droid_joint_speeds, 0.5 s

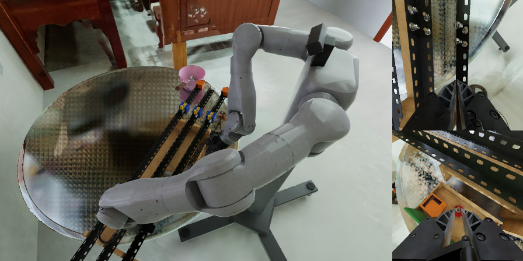R joints 3 -100 -49 -103 142 -19 -43, 306 133 62, 44 31 -85, 57 -82 0, 11. L joints -11 -31 61 -55 -32 -18 -55, 389 527 103, -1 -6 -100, -100 -2 1, 2. Camera 120 640 940, 26 -56 -78, -91 -42 0

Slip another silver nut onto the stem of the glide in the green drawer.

[-0.01, 0.00, -0.01, 0.02, -0.01, 0.00, 0.01, 1.00, 0.00, 0.00, 0.00, 0.00, 0.00, 0.00, 0.00, 1.00]
